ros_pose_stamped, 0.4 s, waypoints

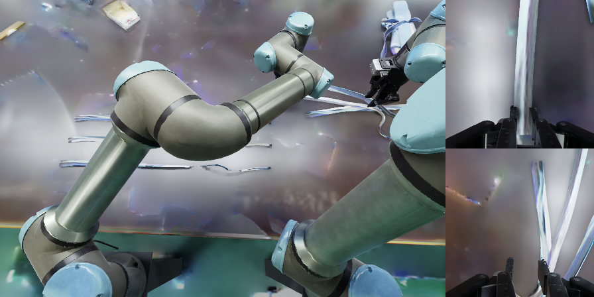R 561 -501 129, 0 0 -100, 100 3 0, 32. L 680 -211 15, 0 0 -100, -100 9 0, 17. Camera 81 7 765, 42 0 -91, 1 -100 0
right_pose: {position: {x: 0.5608, y: -0.5014, z: 0.1291}, orientation: {x: -0.696, y: -0.718, z: 0.000, w: 0.002}}
right_gripper: {position: 0.0325}
left_pose: {position: {x: 0.6800, y: -0.2108, z: 0.0150}, orientation: {x: 0.675, y: -0.738, z: 0.000, w: 0.001}}
left_gripper: {position: 0.0172}

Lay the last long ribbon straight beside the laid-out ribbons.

right_pose: {position: {x: 0.5630, y: -0.4918, z: 0.1285}, orientation: {x: -0.696, y: -0.718, z: 0.000, w: 0.001}}
right_gripper: {position: 0.0322}
left_pose: {position: {x: 0.6881, y: -0.1883, z: 0.0465}, orientation: {x: 0.674, y: -0.738, z: 0.000, w: 0.001}}
left_gripper: {position: 0.0000}
